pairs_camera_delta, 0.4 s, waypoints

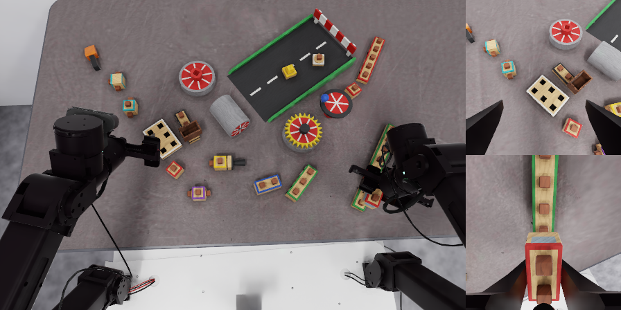R 326 89 690, 1 31 95, 88 44 -15, 31. L -210 -42 615, 12 -43 89, 98 17 -5, 91. Camera 765, 0 -30 -95

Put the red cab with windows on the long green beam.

R: position x=+1 y=+8 z=+22 rotation rx=+1.5 ry=-0.2 rz=+1.4 grip=-31 | L: position x=+0 y=+0 z=+0 rotation rx=-0.5 ry=+0.0 rz=+0.4 grip=+1
